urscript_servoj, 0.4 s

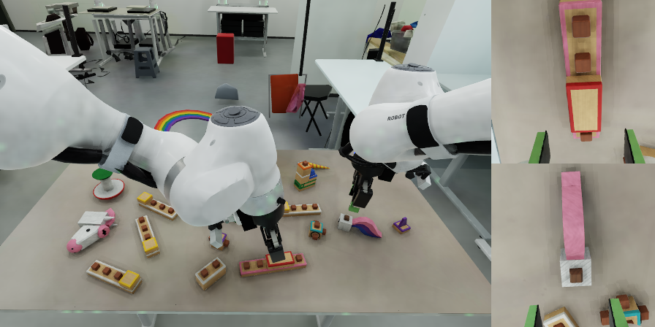R joints 2 -19 14 -149 8 132 122, 401 -292 99, 0 2 -100, -94 33 1, 54. L joints -41 0 -19 -136 -8 150 -150, 275 -80 87, 5 -25 -97, 99 16 0, 53. Camera -69 1 584, 79 -2 -61, -1 -100 2
servoj([0.0326, -0.3357, 0.2506, -2.6016, 0.1444, 2.3109, 2.1253]) # right
rq_move(87) # right
servoj([-0.7089, 0.0000, -0.3385, -2.3723, -0.1341, 2.6158, -2.6198]) # left
rq_move(89) # left

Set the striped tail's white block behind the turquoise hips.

servoj([0.0197, -0.3163, 0.2732, -2.6408, 0.1277, 2.3758, 2.1670]) # right
rq_move(86) # right
rq_move(91) # left
